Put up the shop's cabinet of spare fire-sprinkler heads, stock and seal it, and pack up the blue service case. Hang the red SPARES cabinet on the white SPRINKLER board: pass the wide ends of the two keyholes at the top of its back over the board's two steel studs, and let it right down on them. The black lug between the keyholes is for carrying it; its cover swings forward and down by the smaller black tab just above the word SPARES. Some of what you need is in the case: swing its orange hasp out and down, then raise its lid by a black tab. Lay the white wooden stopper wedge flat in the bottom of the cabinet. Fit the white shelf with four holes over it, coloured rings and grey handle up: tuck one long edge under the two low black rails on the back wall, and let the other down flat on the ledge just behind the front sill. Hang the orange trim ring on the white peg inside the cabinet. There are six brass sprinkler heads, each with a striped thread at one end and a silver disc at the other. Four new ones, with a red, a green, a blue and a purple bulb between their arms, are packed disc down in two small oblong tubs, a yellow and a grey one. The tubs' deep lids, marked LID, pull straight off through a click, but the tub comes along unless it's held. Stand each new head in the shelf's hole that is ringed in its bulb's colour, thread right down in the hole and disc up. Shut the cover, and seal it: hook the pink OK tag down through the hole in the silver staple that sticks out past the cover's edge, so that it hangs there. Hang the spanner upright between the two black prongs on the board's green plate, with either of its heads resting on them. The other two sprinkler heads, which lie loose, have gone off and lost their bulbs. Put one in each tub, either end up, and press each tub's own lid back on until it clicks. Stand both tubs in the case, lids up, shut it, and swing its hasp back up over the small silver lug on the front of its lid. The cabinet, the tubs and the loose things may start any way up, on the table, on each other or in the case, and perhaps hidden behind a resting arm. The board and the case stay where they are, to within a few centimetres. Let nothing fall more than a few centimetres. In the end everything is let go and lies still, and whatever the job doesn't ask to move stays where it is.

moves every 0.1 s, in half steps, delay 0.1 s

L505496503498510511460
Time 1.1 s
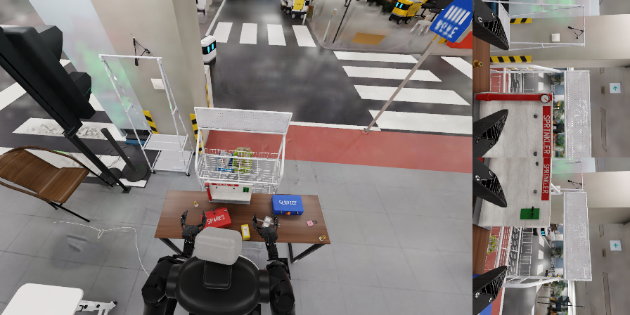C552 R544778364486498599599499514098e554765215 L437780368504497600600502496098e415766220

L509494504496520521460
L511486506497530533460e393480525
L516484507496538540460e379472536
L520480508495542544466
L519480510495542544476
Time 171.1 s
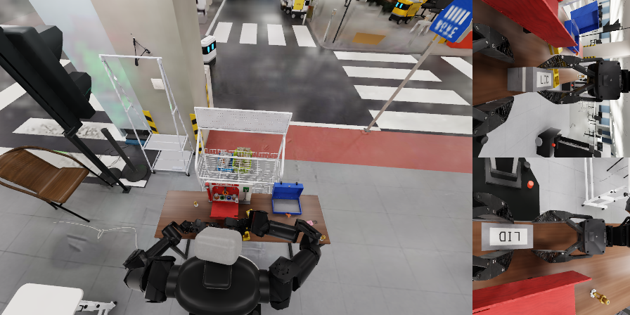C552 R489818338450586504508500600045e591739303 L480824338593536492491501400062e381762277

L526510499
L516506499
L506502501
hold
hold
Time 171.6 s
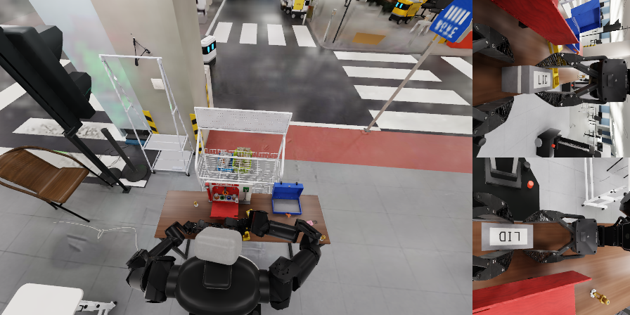C552 R489818338450586504508500600045e591739303 L484826338593536492492501400062e383764278

L502502502500500500460
L502502502500500500460
L502500500500500500460
L502500500500498500460
L500500502500498500460
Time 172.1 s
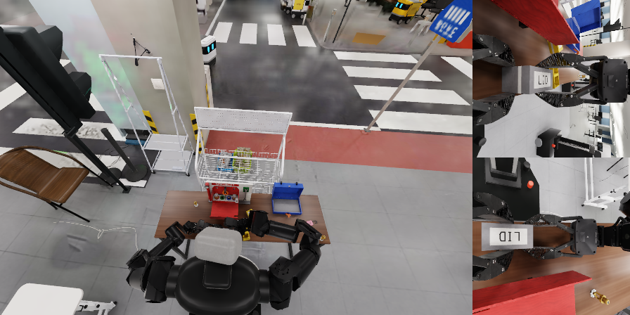C552 R489818338450586504508500600045e591739303 L484826338593536492492501400045e383764278

L500500500500500500460
R500492498
R500484498
R500472500
R496462503
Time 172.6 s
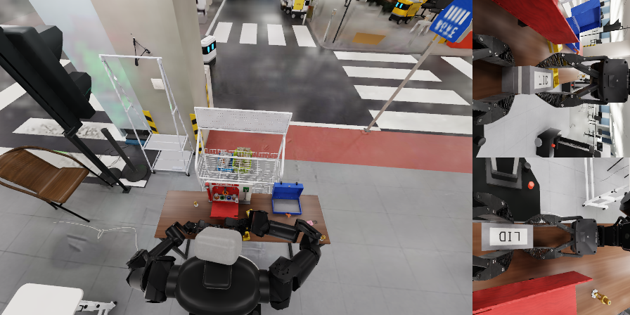C552 R489817337450587504509500600045e591739303 L485826337593536492491501400045e383764278

R496466503 L499500504
R500472508
R502474510
R502476512
R502478510
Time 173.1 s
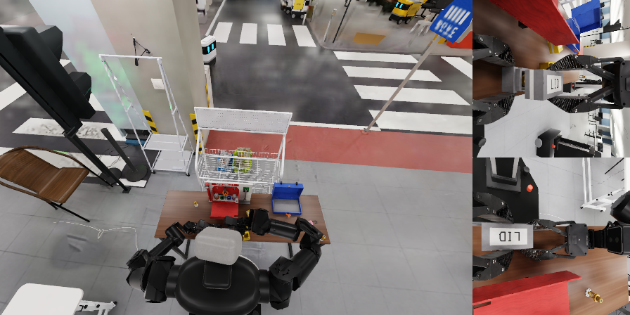C552 R488811336450586503508501600045e592738304 L484826338593536493492501400045e383764278

R500478508
R500478510
R500480510
R500486510
R500492510
